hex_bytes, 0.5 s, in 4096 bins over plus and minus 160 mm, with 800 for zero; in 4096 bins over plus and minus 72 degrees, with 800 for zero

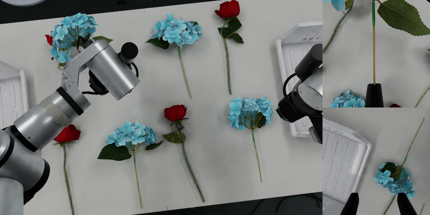R 369 751 116, 16 98 -12, -88 9 -46, 59. L -150 790 218, -18 96 20, 74 0 68, 0. Camera 962, 0 99 16, 100 0 0

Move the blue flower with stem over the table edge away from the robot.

8008008008008008005726BF7FEBC568E993AFFFFF
